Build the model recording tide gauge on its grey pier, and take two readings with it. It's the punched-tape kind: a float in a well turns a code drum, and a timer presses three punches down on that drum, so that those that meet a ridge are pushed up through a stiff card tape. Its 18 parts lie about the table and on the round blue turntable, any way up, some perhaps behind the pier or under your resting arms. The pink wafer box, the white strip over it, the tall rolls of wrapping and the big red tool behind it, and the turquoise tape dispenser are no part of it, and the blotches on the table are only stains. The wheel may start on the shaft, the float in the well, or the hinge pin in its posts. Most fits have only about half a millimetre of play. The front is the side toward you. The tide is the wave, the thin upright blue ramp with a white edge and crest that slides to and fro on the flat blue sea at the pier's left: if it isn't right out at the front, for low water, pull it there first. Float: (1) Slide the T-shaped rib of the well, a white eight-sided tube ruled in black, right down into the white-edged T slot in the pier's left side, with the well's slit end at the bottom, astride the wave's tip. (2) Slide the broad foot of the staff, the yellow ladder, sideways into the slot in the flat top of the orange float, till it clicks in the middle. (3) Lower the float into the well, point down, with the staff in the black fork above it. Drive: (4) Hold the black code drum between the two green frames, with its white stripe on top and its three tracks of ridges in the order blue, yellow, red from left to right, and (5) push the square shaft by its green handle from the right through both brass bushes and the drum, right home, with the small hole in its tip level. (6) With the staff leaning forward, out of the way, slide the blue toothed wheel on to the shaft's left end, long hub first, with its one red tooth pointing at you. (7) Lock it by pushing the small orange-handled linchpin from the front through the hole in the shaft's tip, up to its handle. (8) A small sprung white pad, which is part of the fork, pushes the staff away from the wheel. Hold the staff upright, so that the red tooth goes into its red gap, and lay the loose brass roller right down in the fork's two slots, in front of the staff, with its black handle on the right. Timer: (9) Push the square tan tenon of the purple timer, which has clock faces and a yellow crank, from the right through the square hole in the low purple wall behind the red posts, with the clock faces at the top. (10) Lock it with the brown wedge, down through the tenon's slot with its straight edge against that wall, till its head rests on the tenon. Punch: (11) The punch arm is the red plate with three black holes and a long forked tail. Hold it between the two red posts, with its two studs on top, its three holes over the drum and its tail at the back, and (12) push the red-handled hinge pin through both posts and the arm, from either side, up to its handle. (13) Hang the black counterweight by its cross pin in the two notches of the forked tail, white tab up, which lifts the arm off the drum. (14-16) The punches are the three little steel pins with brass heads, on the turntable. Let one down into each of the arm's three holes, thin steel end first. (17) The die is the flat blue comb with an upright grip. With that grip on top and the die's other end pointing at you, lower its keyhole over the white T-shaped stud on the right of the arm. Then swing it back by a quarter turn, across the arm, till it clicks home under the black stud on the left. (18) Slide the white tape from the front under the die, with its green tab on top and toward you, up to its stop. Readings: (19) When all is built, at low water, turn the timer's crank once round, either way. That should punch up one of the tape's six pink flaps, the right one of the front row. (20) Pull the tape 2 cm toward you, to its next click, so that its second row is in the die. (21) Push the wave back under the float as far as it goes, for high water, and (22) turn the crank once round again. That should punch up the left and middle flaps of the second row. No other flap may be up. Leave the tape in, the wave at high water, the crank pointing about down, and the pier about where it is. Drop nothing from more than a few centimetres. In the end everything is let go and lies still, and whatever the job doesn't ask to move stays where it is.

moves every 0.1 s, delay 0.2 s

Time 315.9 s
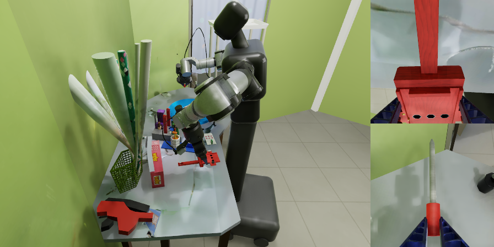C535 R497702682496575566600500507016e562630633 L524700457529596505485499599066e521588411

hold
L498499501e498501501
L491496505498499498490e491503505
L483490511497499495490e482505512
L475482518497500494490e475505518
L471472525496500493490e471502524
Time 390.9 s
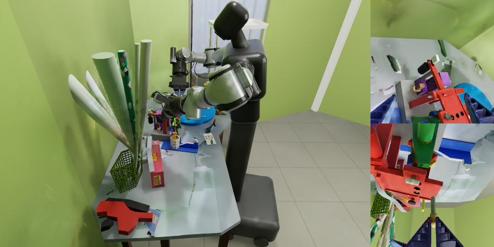C535 R488663538498569428600500498007e544627625 L466650502440544567536441572082e531577408

R483511494482513491493e513524487
R492506499493506496493e506510495
R498502501
hold
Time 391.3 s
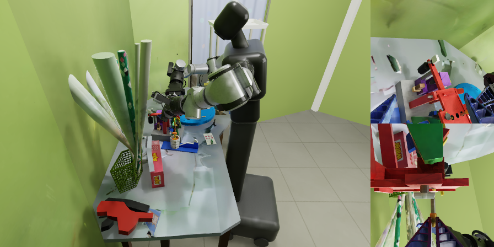C535 R481666533492548413597485483007e548637620 L466650502440544567536441572082e531577408

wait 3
R501502500501499500493
R501504500501498499493
R501504499
R501503499
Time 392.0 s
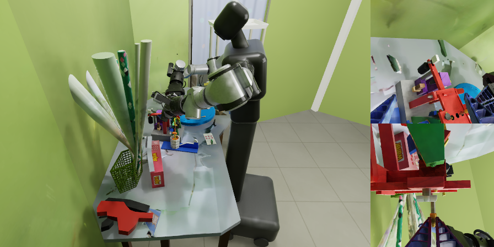C535 R481667534493548413597485484007e548638620 L466650502440544567536441572082e531577408

R502504499
R502505500
R501506500
R501506500
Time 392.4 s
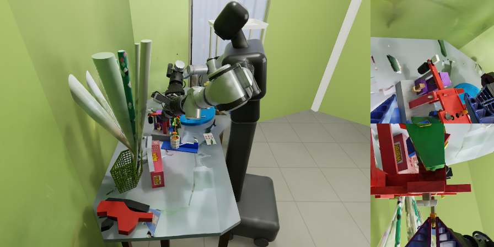C535 R481667533494548413598484484007e548638619 L466650502440544567536441572082e531577408

R501507500
R501507500
R502507500
R502507500
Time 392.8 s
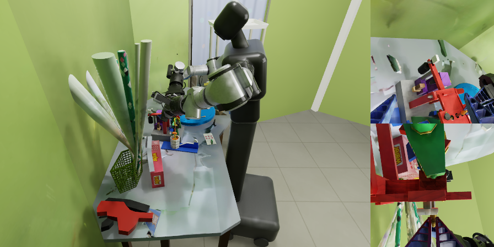C535 R481669533494548413598484484007e548638619 L466650502440544567536441572082e531577408

R501507500
R501506500
R501507500
R501507500
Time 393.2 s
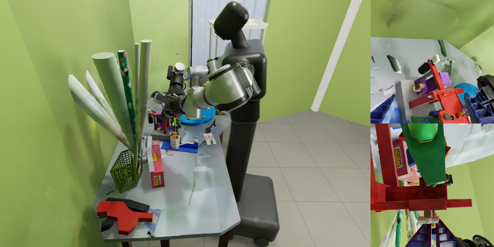C535 R482671533494548413598484484007e548639618 L466650502440544567536441572082e531577408

R501507500
R501504499
R501503499
R501502500
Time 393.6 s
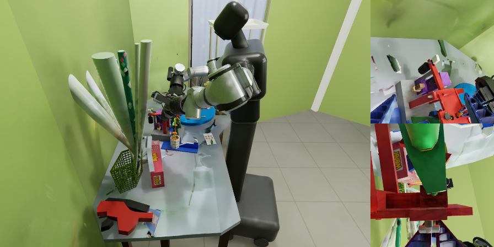C535 R482673533494548413597484484007e549639618 L466650502440544567536441572082e531577408

hold
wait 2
R501501499501500500517
R501501500501500500517
R501500500500500500512
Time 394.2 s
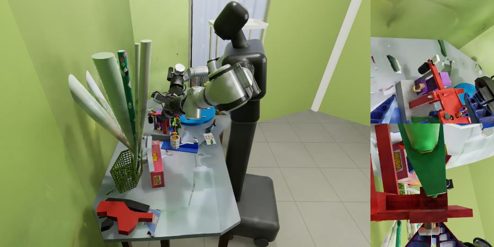C535 R482673533494549413597484484016e549640618 L466650502440544567536441572082e531577408

hold
hold
hold
hold
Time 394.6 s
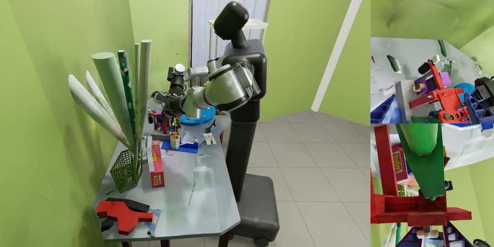C535 R482673533494549413597484484023e549639619 L466650502440544567536441572082e531577408

R500492506
R500485512
R500474511
R500465508
R500457503
R500454501
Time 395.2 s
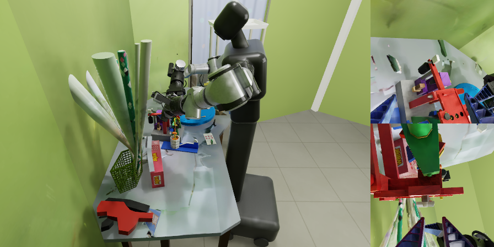C535 R483661538493549413597483483023e549635623 L466650502440544567536441572082e531577408

R500459499
R500465499
R500481499
R500494500
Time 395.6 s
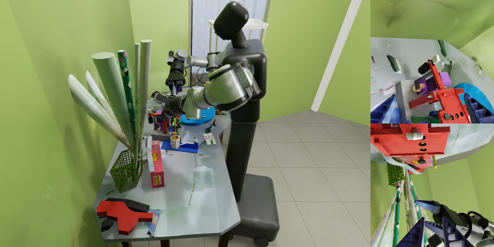C535 R482646537493549413597484484023e547630626 L466650502440544567536441572082e531577408

hold
hold
R503504499502498501500e499499500
R512513495507493505500e497496500
R522526492513485512500e494493501
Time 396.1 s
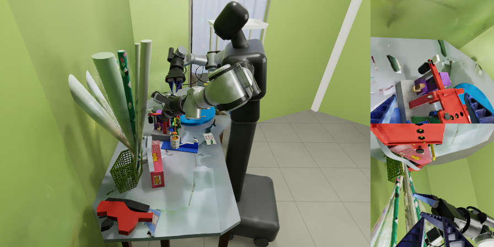C535 R483646537494549413598485485023e546628626 L466650502440544567536441572082e531577408

R533538492519477517500e491490501
R540547496523471521500e490487501
R545551504524465523500e490485501
R546554515525460524500e490484502
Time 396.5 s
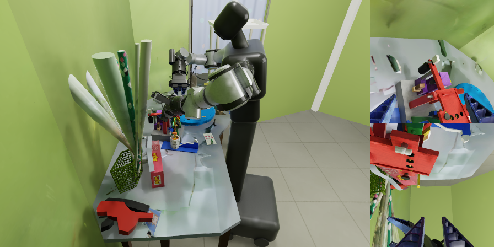C535 R495660535504570428599509514023e543624626 L466650502440544567536441572082e531577408

R544552525524457523500e490482502
R542546533523455521500e491481502
R537540540522455519500e492482502
R531532542519455516500e493482502
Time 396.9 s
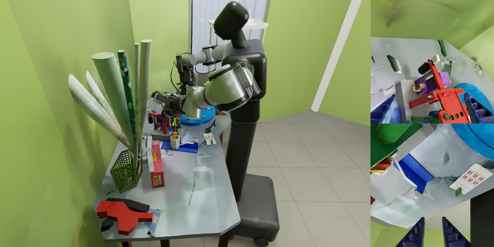C535 R513682545509592463563523574023e539617627 L466650502440544567536441572082e531577408

R526524542517458512500e494483502
R520517538515464509500e496485502
R516511531511470507500e497488502
R511507524508478504500e499490502
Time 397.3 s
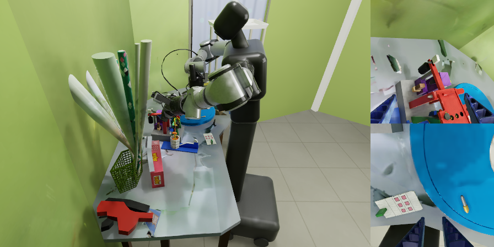C535 R523693562503600492504508600023e536611628 L466650502440544567536441572082e531577408

R507504514505487502500e499494501
R502501506502495501500e499497500
hold
hold
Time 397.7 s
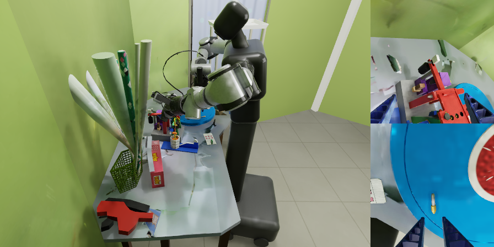C535 R526695569500600500483500599023e536608628 L466650502440544567536441572082e531577408

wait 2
R500502499
R500504499500499501500
R500505499
R501505499500499500500
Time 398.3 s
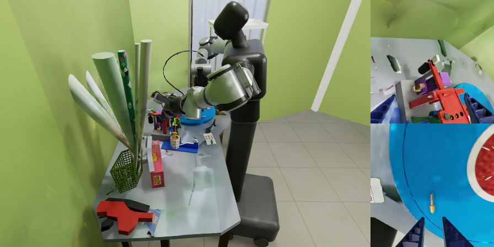C535 R526696569499600500482500598023e536608628 L466650502440544567536441572082e531577408

R501505498
R500504499
R500504500
R499505500
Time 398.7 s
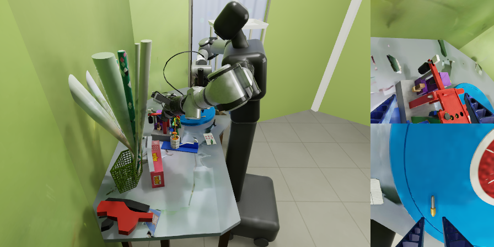C535 R526697568499600500481500598023e536609628 L466650502440544567536441572082e531577408

R500506500
R500505500
R500505500
R499506500
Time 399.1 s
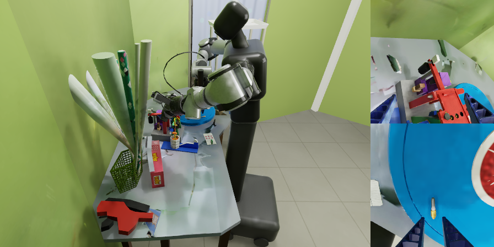C535 R526699568499600500481500598023e536610628 L466650502440544567536441572082e531577408

R500506500
R500504500
R500504500
R499505500
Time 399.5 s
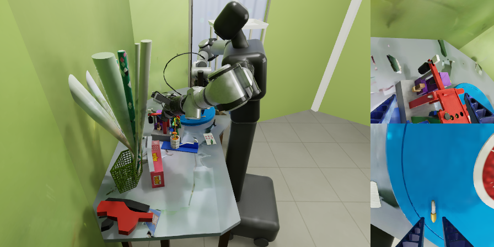C535 R526700568499600500481500598023e536611627 L466650502440544567536441572082e531577408

R500506500
R500506500
R500506500
R499505500
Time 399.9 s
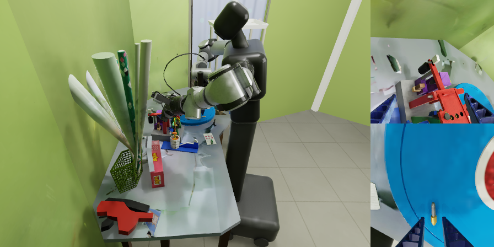C535 R526702568499600500481500598023e536612627 L466650502440544567536441572082e531577408

R499505500
R500506500
R500506501
R500505501
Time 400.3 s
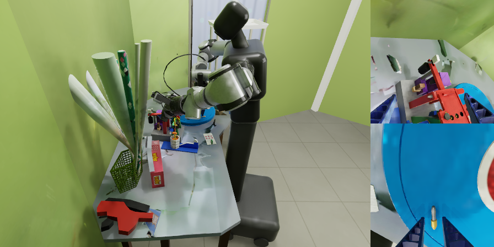C535 R526704568499600500481500598023e536613627 L466650502440544567536441572082e531577408

R500505500
R500505500
R500504500
R499503500
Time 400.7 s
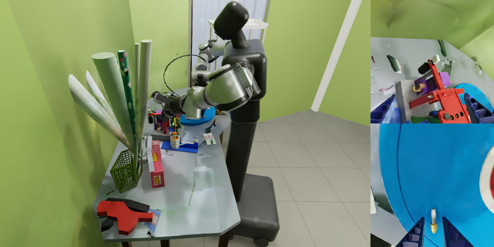C535 R526706568499600500481500598023e536614627 L466650502440544567536441572082e531577408

R499502500
R500502500
R500503500
R500502500
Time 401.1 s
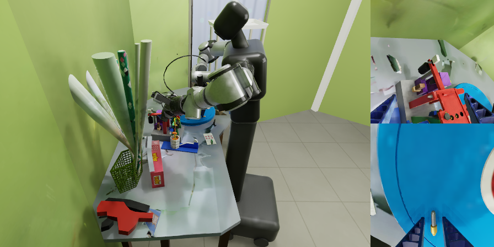C535 R526706568499600500481500598023e536615627 L466650502440544567536441572082e531577408

hold
hold
hold
R500501500500499500477
R500501500500499500477
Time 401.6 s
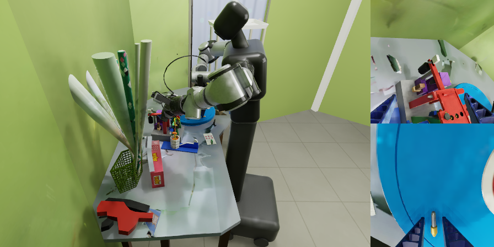C535 R526707568499600500481500598023e536615626 L466650502440544567536441572082e531577408

R500500500500500500490
hold
hold
hold
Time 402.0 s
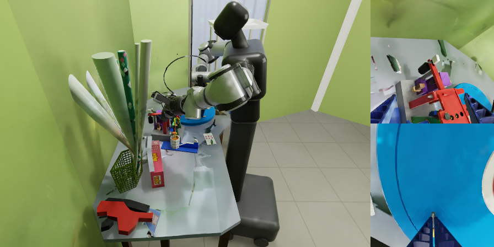C535 R526706568500600500481500598004e536613627 L466650502440544567536441572082e531577408

R500491500
R500482500
R498470499
R499463499
R498461499
R498462499
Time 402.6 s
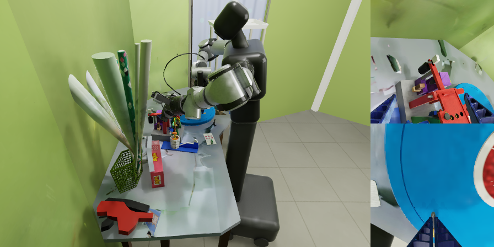C535 R527696568500600500481500598004e536609628 L466650502440544567536441572082e531577408

R498478500
R498493500
hold
hold
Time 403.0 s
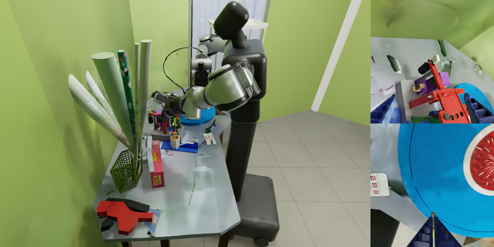C535 R526687568499600500481500598004e535604629 L466650502440544567536441572082e531577408

R501499494497502499496e502501501
R502498479490510497496e506506504
R501496461482520494496e512514507
R496488448475529491496e518519509
R485477441470536489496e524522511
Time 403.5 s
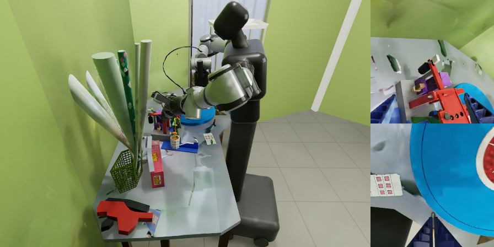C535 R527686559503599485496515599004e538606631 L466650502440544567536441572082e531577408

R470465443467542487496e528523511
R455454454465545486496e532522512
R441448473465546486496e535519511
R432447494467545486496e535515510
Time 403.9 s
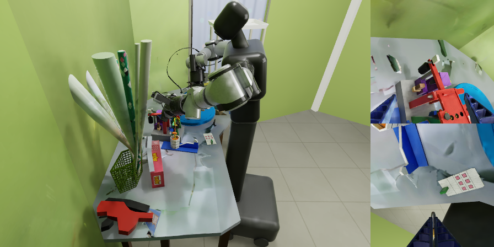C535 R516672535497580440554552566004e549615635 L466650502440544567536441572082e531577408

R431450514470541488496e533512508
R439458526475534491496e529509506
R453469529481526493496e522505504
R472482522489516496496e514502503
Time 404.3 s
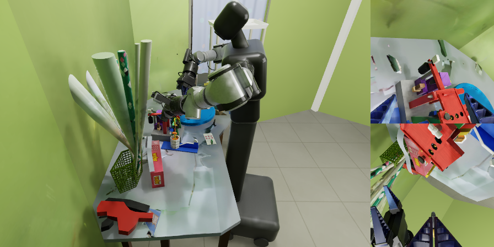C535 R489650537466550420584554498004e561620638 L466650502440544567536441572082e531577408

R489494510496506499496e506501501
R498499503
R499501501
hold
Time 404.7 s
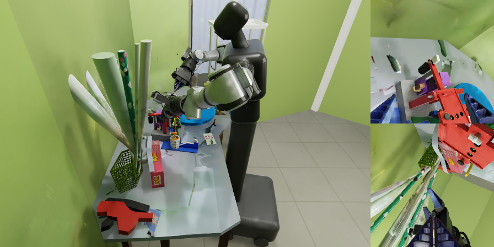C535 R483646542457543421584550482004e566621639 L466650502440544567536441572082e531577408

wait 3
L501499503499503501500e500500500
L505496511497509505500e497501501
L509493522494516510500e494503502
L513490531492523515500e490506503
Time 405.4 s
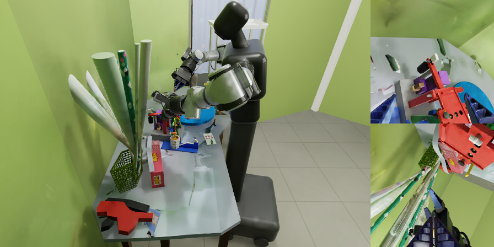C535 R482646543457543421584550482004e566621639 L467650504443543569542443571082e530577408

L516487536491528520500e489509503
L519487535490530524500e489511503
L522486534490532527500e489513503
L521487529491532529500e490514503
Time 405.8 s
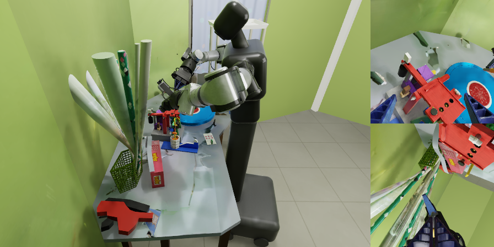C535 R482646543457543421584550482004e566621639 L474645519461540583581471552082e526580409

L518488524492531530500e491516502
L514489517492528530500e492515502
L510490512493524529500e494514502
L505492508495520526500e496513501
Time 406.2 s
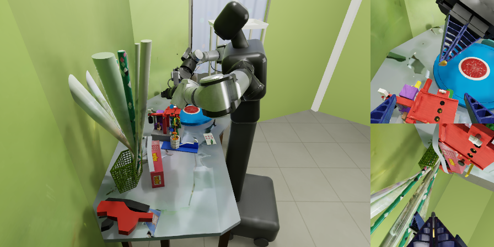C535 R482646543457543421584550482004e566621639 L483640529485540590598517509082e522586410

L502494504496516521500e497511501
L500495501497511516500e498508500
L499497500498506510500e499505500
L499499500499502503500e500503500
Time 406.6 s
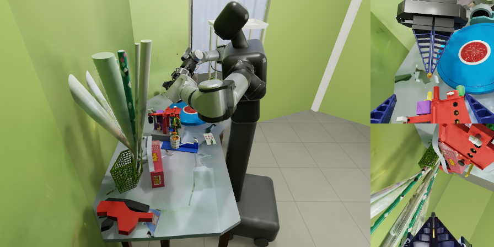C535 R482646543457543421584550482004e566621639 L485637531494543590586548483082e521590411

hold
hold
hold
hold
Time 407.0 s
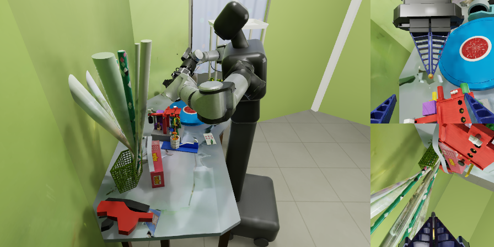C535 R482646543457543421584550482004e566621639 L485637531494543590585550482082e521591411

L500500500500500500460
L500500500500500500460
L500500500500500500460
L500500500500500500471
L500500500500500500483
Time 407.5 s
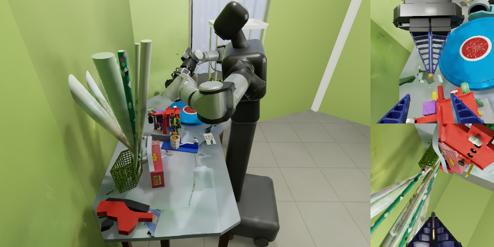C535 R482646543457543421584550482004e566621639 L485637531494543590585550482037e521591411

L500500500500500500494
hold
hold
hold
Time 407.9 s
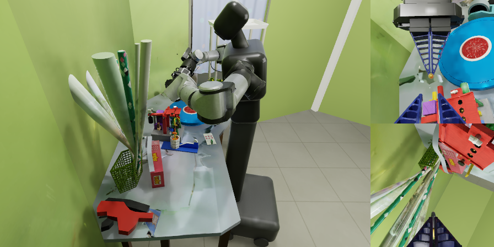C535 R482646543457543421584550482004e566621639 L485637531494543590585550482020e520592411

L500502503
L500504507500500501500
L500503506
L501502506
L500502507
L500502507
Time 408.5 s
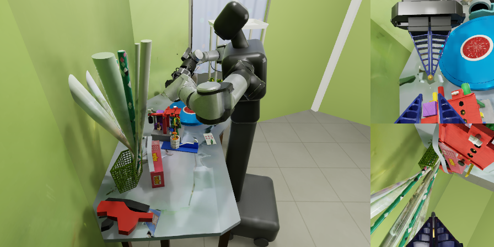C535 R482646543457543421584550482004e566621639 L485639533494544590584550482020e519593412

L499502506
L500502505
L500501505
L500501505
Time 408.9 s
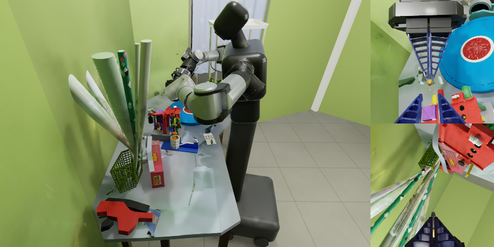C535 R482646543457543421584550482004e566621639 L485640536494544590584550481020e516594414

L499501505
L499502504
L499501504
L500501504
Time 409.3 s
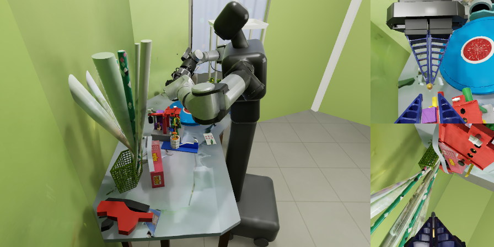C535 R482646543457543421584550482004e566621639 L485641538494543590584550481020e515595415

L500500503
L500500503
L499501503
L499501503
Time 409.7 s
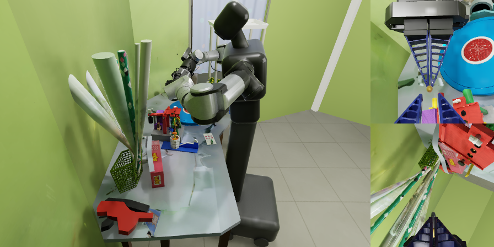C535 R482646543457543421584550482004e566621639 L485641539494544590584550481020e514595416

L499501503
L500500504
L500500502
L500500502
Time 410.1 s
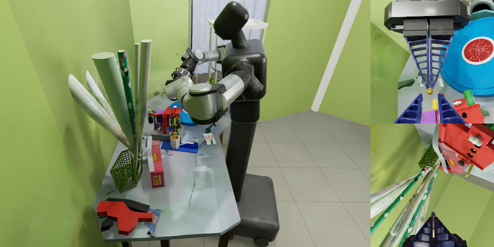C535 R482646543457543421584550482004e566621639 L484642540494544590584550481020e513596416

L500501503
L500501504
L500500502
hold
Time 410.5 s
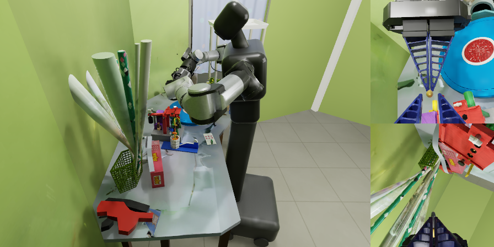C535 R482646543457543421584550482004e566621639 L484642541494544590584550481020e512596417

L499499500500500500480
L499499500500500500480
L500499500500500500492
L500500500500500500494
